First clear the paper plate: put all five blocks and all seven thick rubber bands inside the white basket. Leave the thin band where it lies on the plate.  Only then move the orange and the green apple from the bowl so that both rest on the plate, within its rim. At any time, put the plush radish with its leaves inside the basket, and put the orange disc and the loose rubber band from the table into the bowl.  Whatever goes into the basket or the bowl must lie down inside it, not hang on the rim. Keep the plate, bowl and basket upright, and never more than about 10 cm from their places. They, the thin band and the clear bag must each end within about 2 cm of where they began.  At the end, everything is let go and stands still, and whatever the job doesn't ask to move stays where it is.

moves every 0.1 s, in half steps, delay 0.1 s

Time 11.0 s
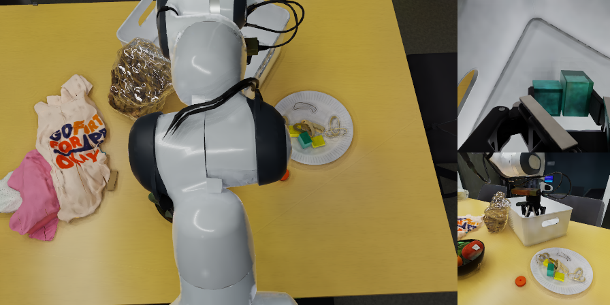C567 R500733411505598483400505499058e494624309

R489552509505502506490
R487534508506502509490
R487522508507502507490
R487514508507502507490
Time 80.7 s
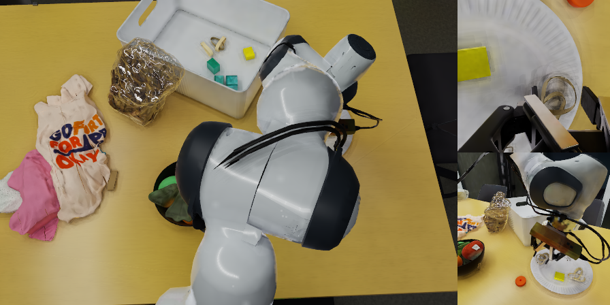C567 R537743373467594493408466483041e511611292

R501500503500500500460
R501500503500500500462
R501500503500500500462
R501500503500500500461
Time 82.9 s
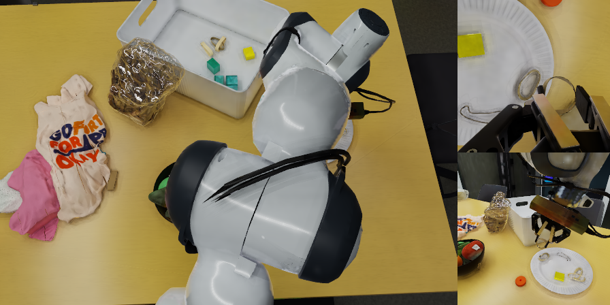C567 R536724374466594495408466482038e509607283

R502498497
hold
hold
hold
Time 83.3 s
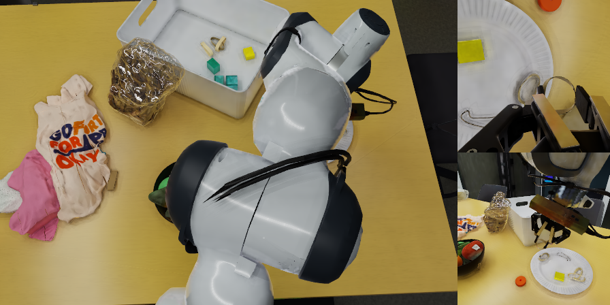C567 R537724373466594494408466483038e510607283

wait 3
R499472504499506497490
R498442506499512494490
R488398521497526486490
R476362535496538481490
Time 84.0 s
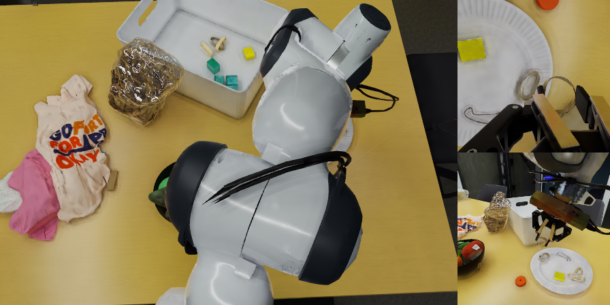C567 R537717376470595494405469491038e508605280

R453354565497554473490
R433360590496562471490
R415400619496568468490
R407436638494570467490
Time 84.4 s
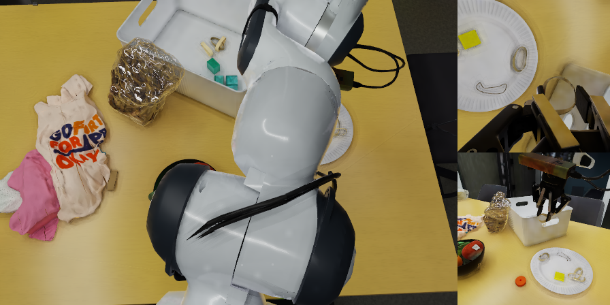C567 R529697386482598500403482517038e505604277

R405480651494566469490
R409510663492562473490
R417550666494546481490
R421578667495532487490
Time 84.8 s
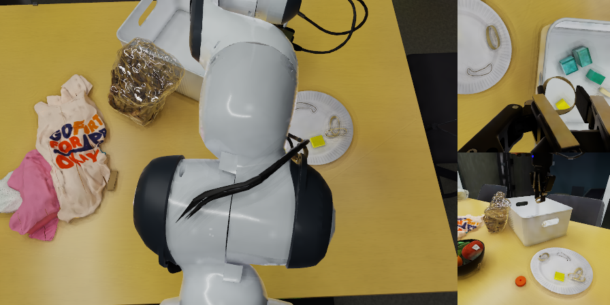C567 R514693406497600502412496547038e501608287

R435616650496518492490
R445642632495508497490
R460664604
R472676585
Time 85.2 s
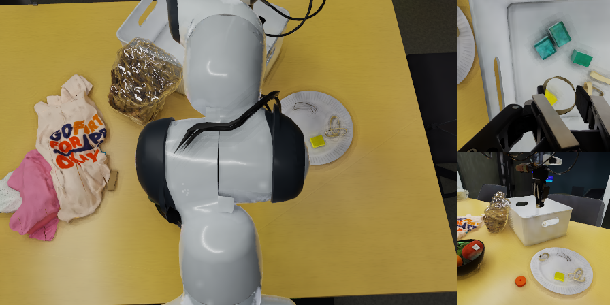C567 R504710423500600498415501553038e498620305

R483668563
R487652547
R489620534506500502490
R489592526508500503490
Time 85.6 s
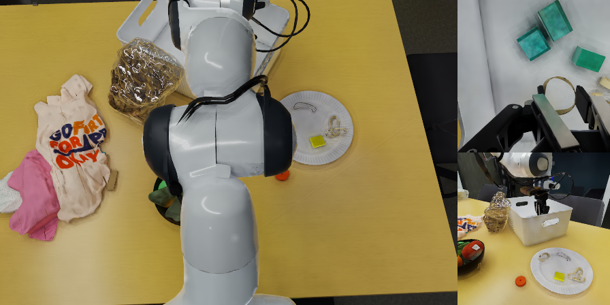C567 R503734428502600497415503553038e497630315

R488566521507500505490
R489550516507500505490
R488534514507500505490
R489522512507502505490
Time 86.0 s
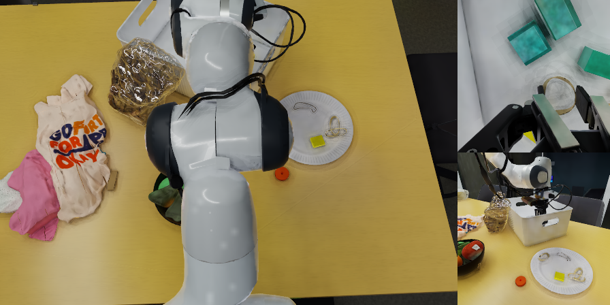C567 R503742429502600497415503553038e497634318

R489514512505502506490
R489512509504502505490
R489512509504500505490
R489512509504500505490
R490510510504500505490
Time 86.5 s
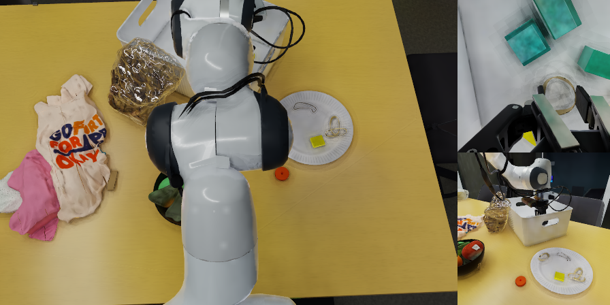C567 R502743430502600498415502553038e497635319

R494510505
R498506503
hold
hold
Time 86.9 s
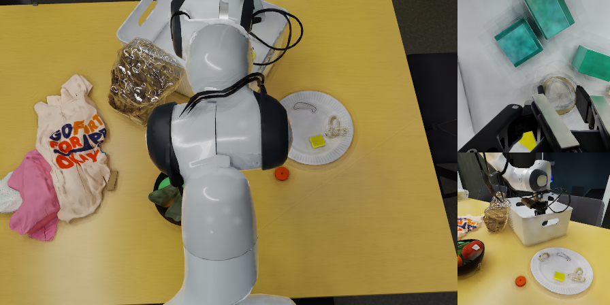C567 R501744431500600499416501554038e497635319

hold
hold
hold
hold
hold
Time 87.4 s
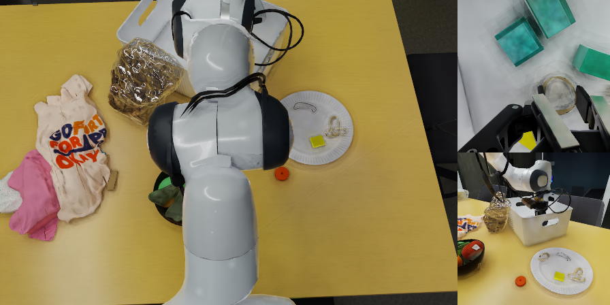C567 R502744431500600499415500553038e497635319

hold
hold
hold
R501498498500500500514
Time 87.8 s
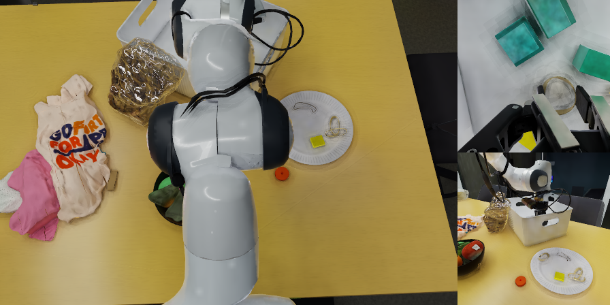C567 R502744431500600499415500553038e497635319

R501498498500500500514
R501498498500500500514
R501498498500500500508
hold
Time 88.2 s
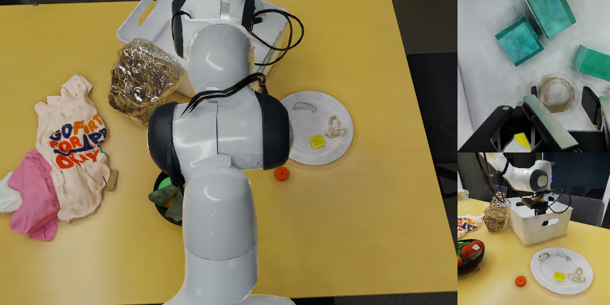C567 R502744431500600499415500553052e497635319

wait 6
R499474497
R499448497
R501404496
R502370490
R513342477
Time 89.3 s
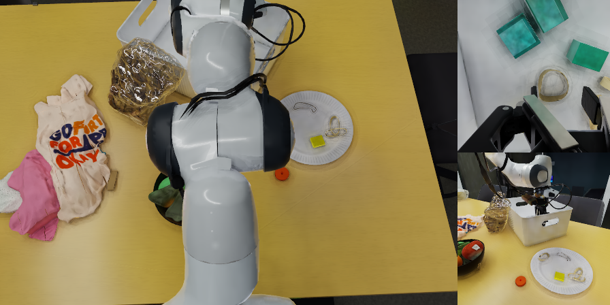C567 R501734432499600502415499553052e498631316

R522330469
R537336450
R549346437
R568372413
